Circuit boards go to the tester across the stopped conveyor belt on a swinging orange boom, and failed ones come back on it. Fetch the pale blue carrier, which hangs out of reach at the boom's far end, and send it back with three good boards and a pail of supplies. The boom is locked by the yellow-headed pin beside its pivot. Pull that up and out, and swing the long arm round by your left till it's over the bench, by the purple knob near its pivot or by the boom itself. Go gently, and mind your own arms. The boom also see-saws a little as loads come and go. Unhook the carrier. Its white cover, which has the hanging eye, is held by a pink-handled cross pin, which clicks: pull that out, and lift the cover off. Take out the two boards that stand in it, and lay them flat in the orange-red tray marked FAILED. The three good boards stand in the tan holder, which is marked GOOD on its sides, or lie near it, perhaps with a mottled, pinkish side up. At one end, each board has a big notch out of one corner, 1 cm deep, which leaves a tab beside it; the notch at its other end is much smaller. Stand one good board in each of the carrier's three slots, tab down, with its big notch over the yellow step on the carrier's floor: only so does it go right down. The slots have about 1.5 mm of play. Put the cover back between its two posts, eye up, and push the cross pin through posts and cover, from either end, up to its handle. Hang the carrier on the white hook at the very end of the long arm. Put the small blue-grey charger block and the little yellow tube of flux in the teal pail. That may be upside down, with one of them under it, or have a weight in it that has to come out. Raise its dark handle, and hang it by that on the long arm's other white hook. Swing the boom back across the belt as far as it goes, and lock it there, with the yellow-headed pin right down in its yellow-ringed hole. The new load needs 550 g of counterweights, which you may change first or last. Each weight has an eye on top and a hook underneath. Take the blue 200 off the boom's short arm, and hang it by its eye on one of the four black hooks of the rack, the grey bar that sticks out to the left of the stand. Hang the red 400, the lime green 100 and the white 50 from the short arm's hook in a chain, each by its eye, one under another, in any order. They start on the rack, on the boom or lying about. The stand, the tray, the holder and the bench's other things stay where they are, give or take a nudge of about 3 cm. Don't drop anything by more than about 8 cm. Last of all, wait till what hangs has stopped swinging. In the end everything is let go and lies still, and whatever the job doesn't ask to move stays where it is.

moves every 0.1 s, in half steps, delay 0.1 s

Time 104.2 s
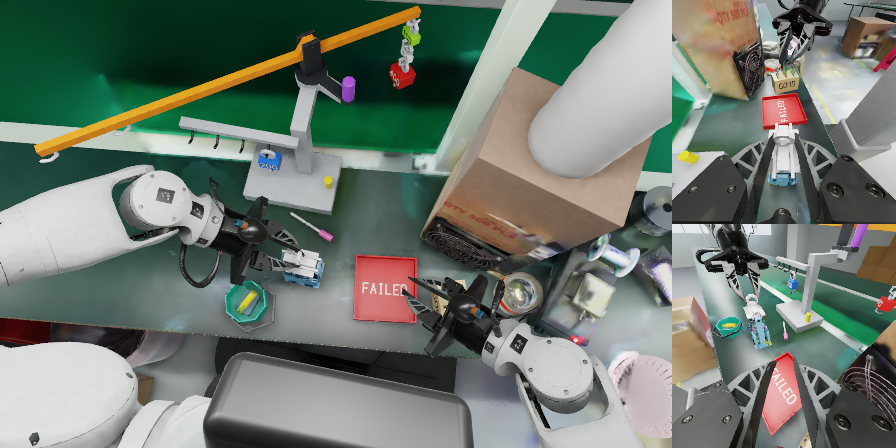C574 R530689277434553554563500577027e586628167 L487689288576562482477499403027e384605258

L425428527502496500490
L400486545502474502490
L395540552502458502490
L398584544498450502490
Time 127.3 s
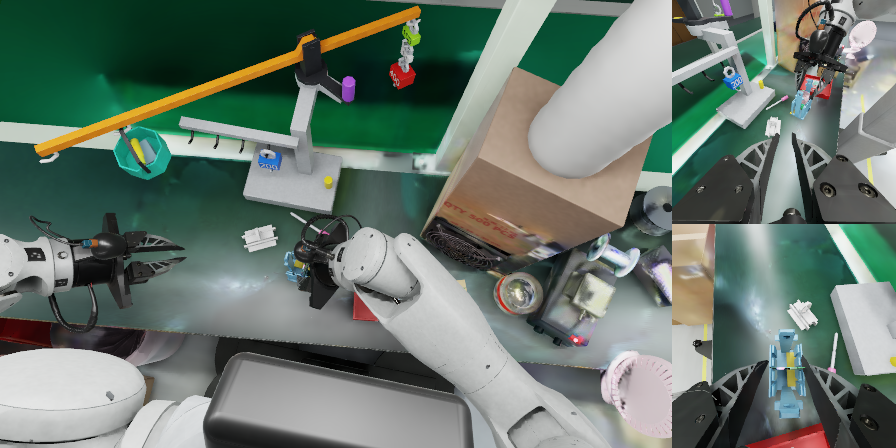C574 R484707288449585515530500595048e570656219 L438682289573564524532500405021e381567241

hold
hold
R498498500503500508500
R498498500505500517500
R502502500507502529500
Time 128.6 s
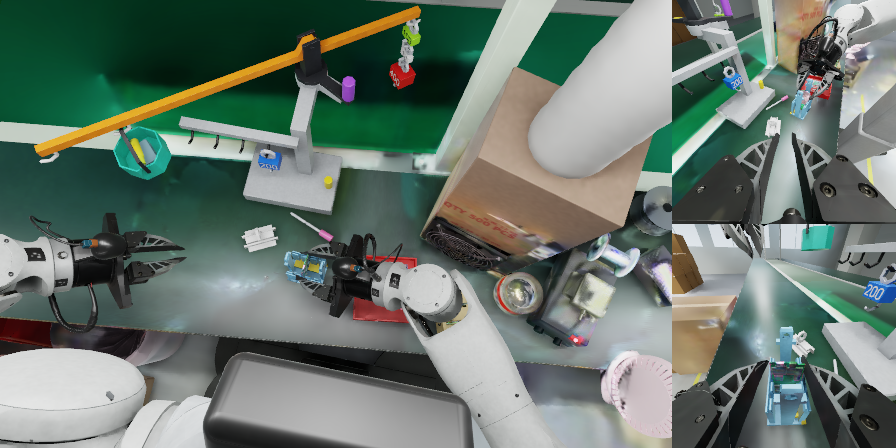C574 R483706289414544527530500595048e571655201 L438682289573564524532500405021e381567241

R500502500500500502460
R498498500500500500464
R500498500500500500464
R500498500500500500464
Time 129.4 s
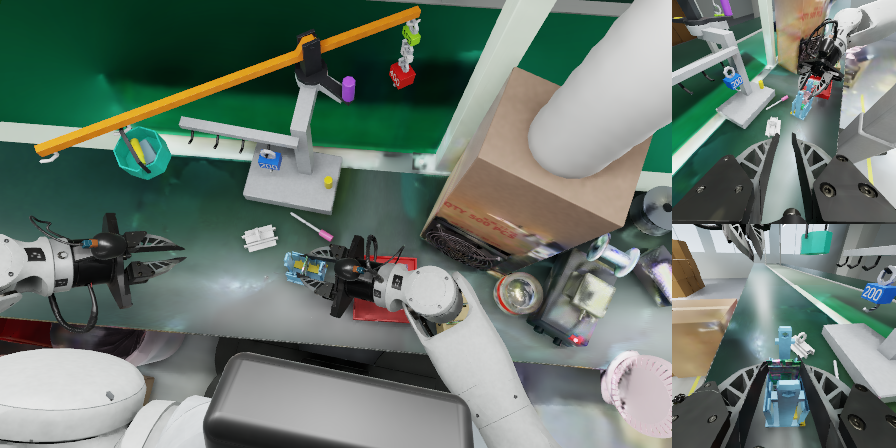C574 R483706288414542527530500595038e570655200 L438682289573564524532500405021e381567241

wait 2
R500480500
R500460500
R500432500
R500414500
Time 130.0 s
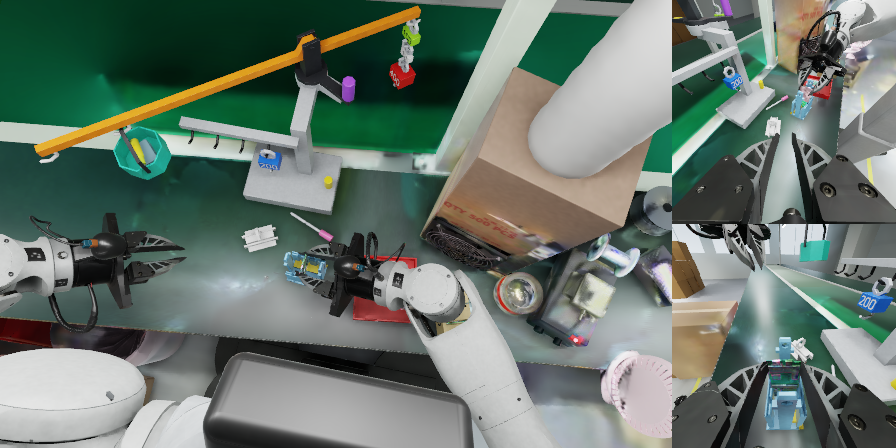C574 R483700288414543527530501595038e571655200 L438682289573564524532500405021e381567241

R500388500
R500374500
R476406478518478489490
R451444454535454478490
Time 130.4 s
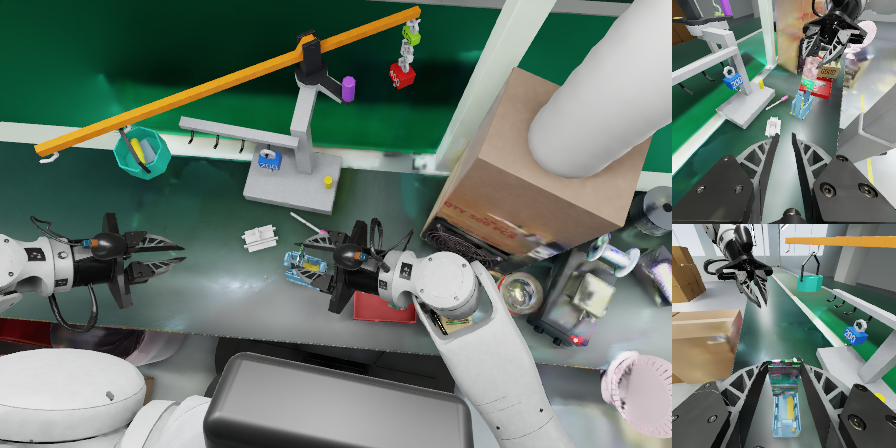C574 R482679287414544525527498596038e574653200 L438682289573564524532500405021e381567241

R451494437541440469490
R458526432546436462490
R483552434544436458490
R502558439542436458490
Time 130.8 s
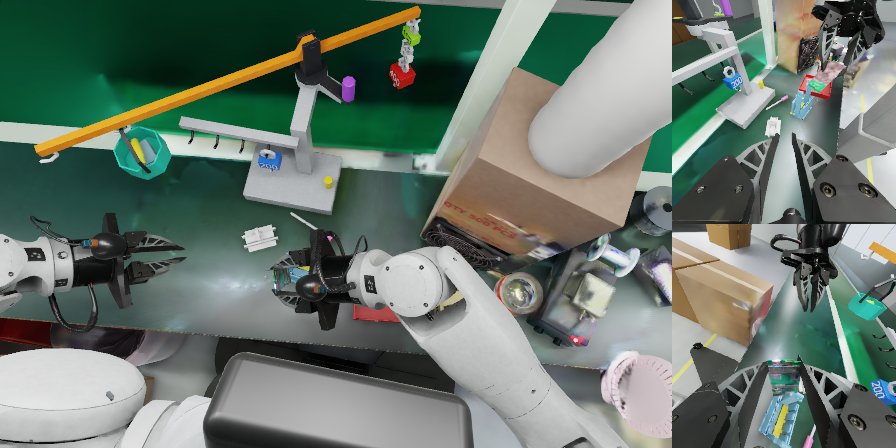C574 R473680275420560505482468593038e580652214 L438682289573564524532500405021e381567241

R531570454541440454490
R549574463541442452490
R572574480538446449490
R586570491536448449490
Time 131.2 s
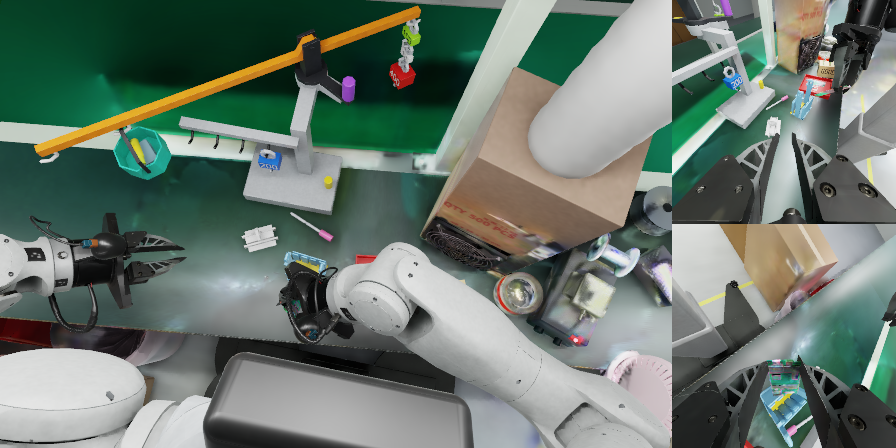C574 R481695266445584497434459563038e583648225 L438682289573564524532500405021e381567241

R603562509536450447490
R615556519535452445490
R613542529532458450490e533460539
R609532534529462455490e532458535
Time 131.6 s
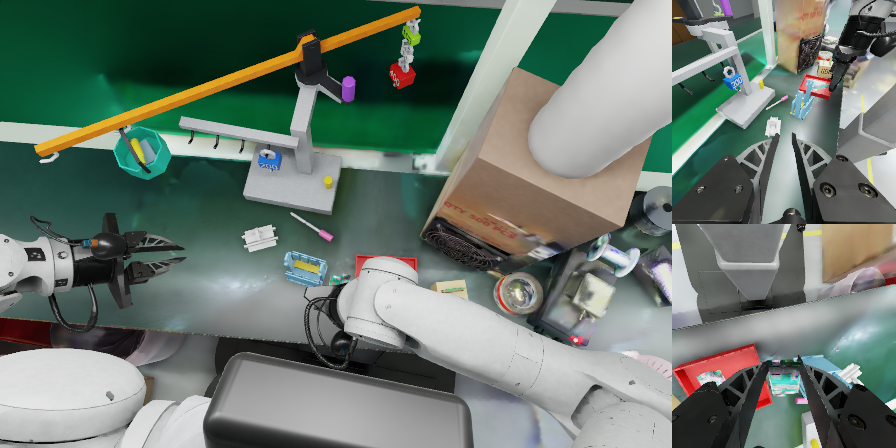C574 R502707268481598508405479525038e588643232 L438682289573564524532500405021e381567241

R587536532523472466490
R560544518514482475490
R532550507506490487490
R511552502
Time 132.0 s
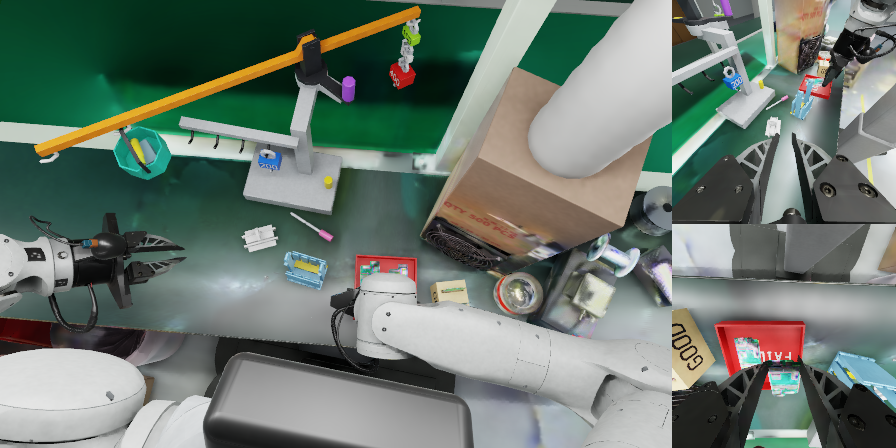C574 R517715273500598520400499506038e592639235 L438682289573564524532500405021e381567241

R504540499
R502528498
R500514500500500500514e498496511
R502506500500500500511e500494510
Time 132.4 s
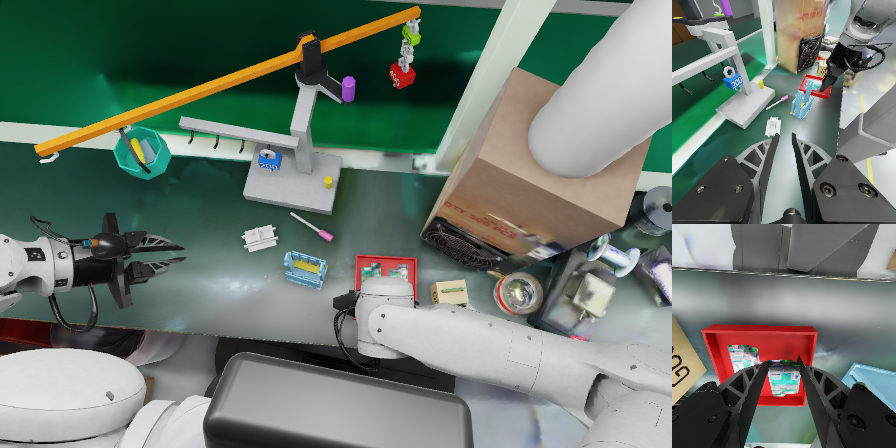C574 R518722273501598520400500505038e591640235 L438682289573564524532500405021e381567241

R501500504502500500508
hold
hold
hold
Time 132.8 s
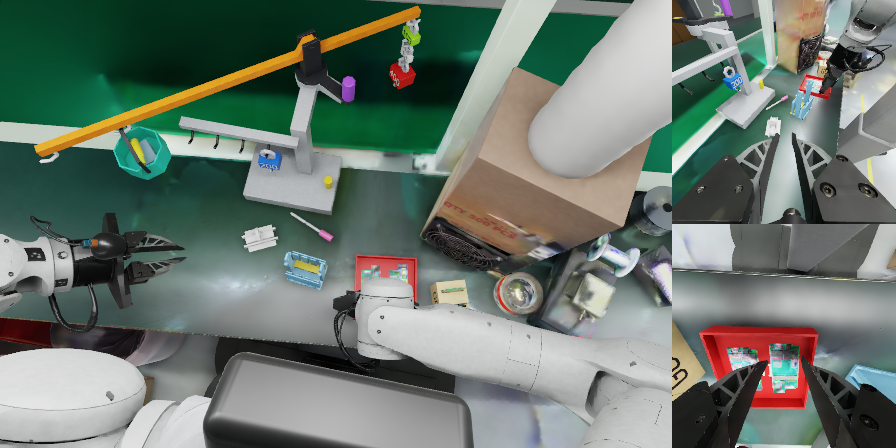C574 R518723273501598521400500505048e591639236 L438682289573564524532500405021e381567241

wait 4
R500480500
R500458500
R514424498498498500509
R529400493494496499509
R567402489488492500505
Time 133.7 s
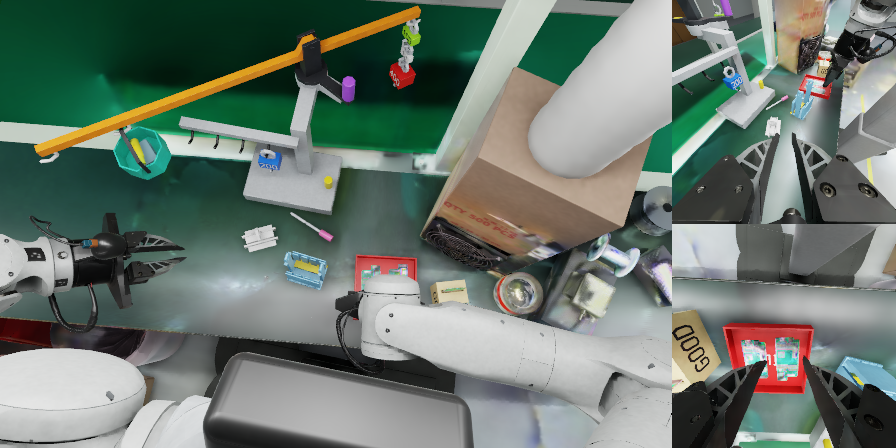C574 R520712271501598518400500504053e595635236 L438682289573564524532500405021e381567241

R597414483482490499500
R619440482479490497500e580394458
R621460481480488499500e567396444
R608488481482490499500
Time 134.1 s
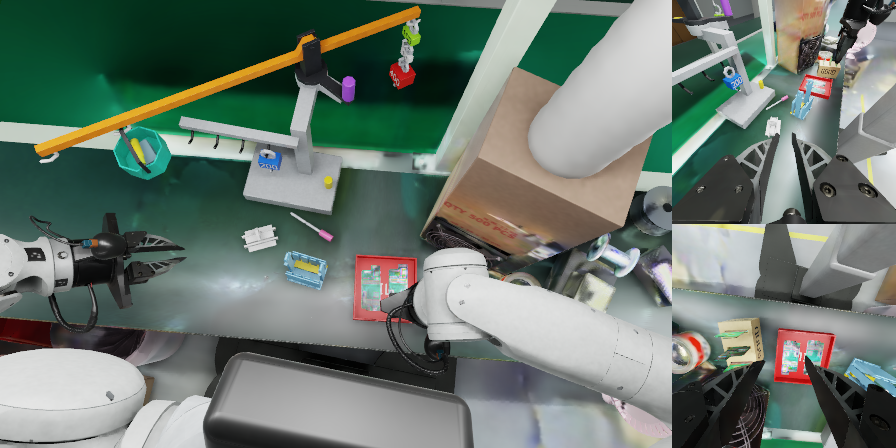C574 R540698266500600502400500496056e608619230 L438682289573564524532500405021e381567241

R587508485486492498500
R561516488489496498500
R541514493492498499500
R520508497
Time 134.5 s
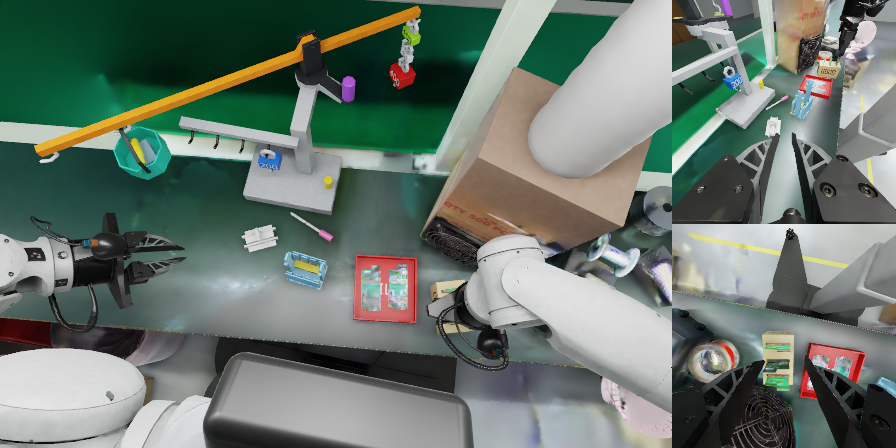C574 R555699263501600493401500490056e614609221 L438682289573564524532500405021e381567241

R510502498
hold
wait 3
R500512498
R501526496
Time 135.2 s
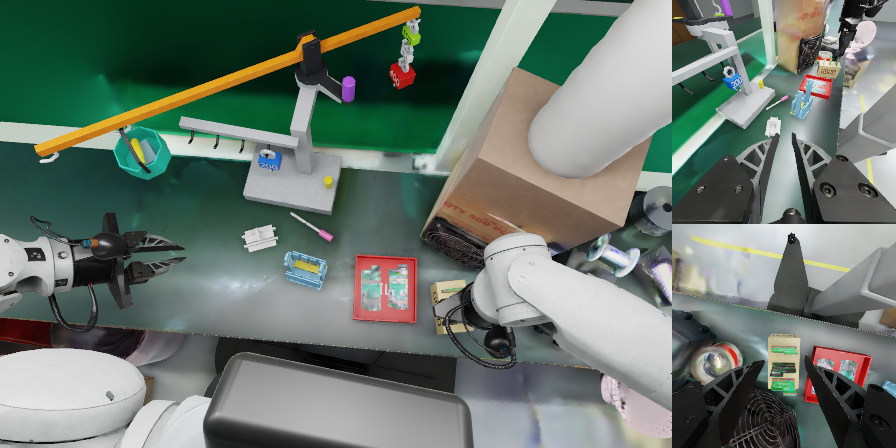C574 R557700263501600492401500490056e614609221 L438682289573564524532500405021e381567241

R503540491
R500544490
R500536490
R499528492
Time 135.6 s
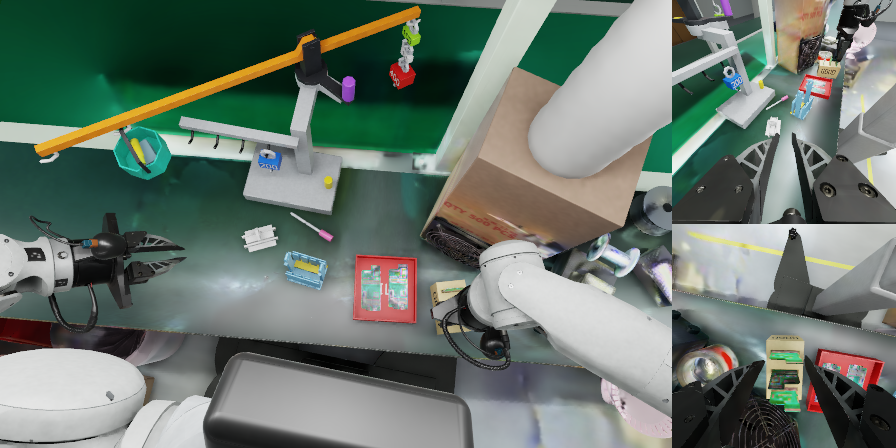C574 R558706263501600492401500489056e614611221 L438682289573564524532500405021e381567241

R499516496500502500460
R499506496500502500460
R500502498500500500460
R500502498498500500464
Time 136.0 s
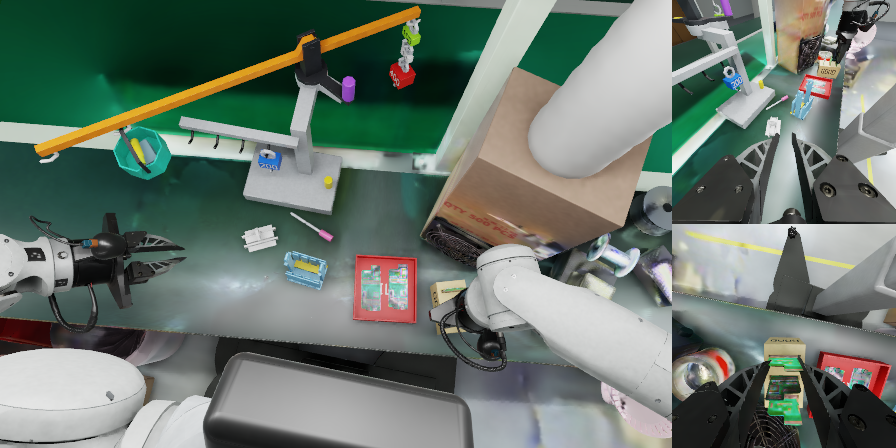C574 R558709262501600492401500490038e613612221 L438682289573564524532500405021e381567241

R500502498498500500464
R500502498500500500464
hold
hold
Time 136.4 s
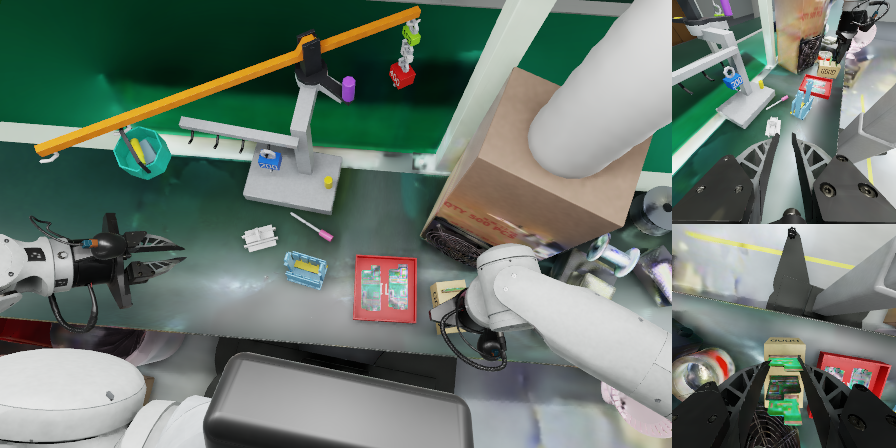C574 R558709262500600492401500490038e613612221 L438682289573564524532500405021e381567241

hold
hold
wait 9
R500482498
R500462498
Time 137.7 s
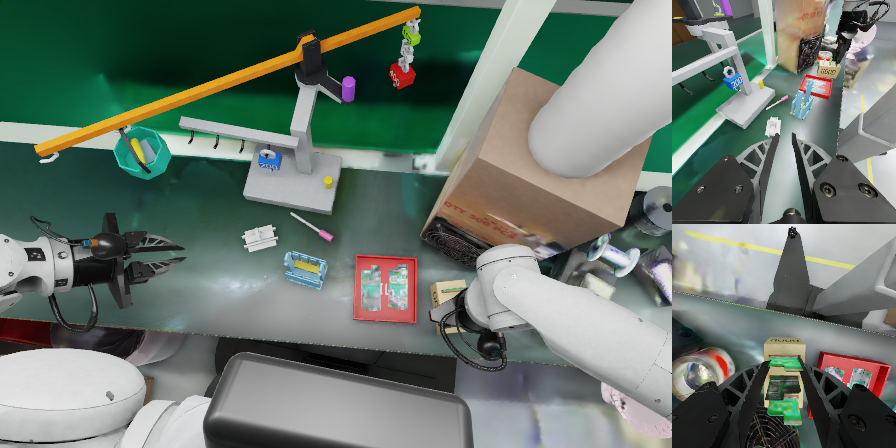C574 R558709262500600492401500490038e613611221 L438682289573564524532500405021e381567241

R500430502
R501412504
R483412509513508514490
R468418514523518527490
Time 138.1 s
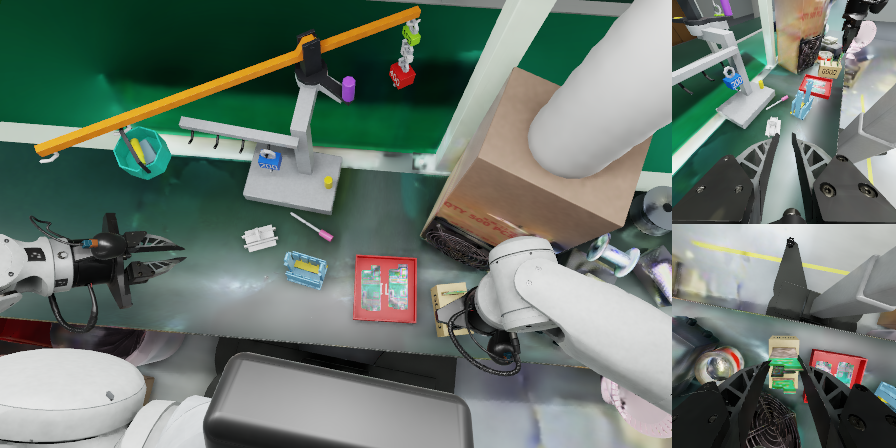C574 R557695261498600492400497491038e615605217 L438682289573564524532500405021e381568241

R455434520527526540490 L511498502490494491535
R440450531531528550490 L521496505481488481535
R436450541527530552490 L540494511466482465522
R430442551526530556490 L555492515451476454505
